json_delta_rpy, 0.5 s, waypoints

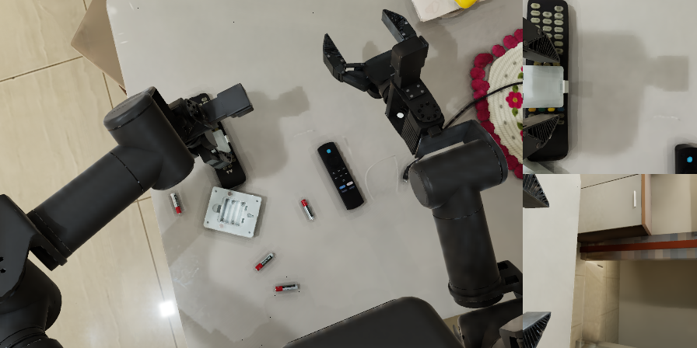R 584 -225 196, 95 14 -27, 14 -99 -1, 108. L 474 64 35, 4 -29 -96, -99 -14 0, 63. Camera 191 57 1063, 19 -5 -98, -28 -96 0

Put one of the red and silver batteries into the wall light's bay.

{"left": {"position": {"x": -14.1, "y": 19.1, "z": 32.2}, "rotation": {"roll": 3.5, "pitch": 3.4, "yaw": 13.2}, "grip": 0.44}}
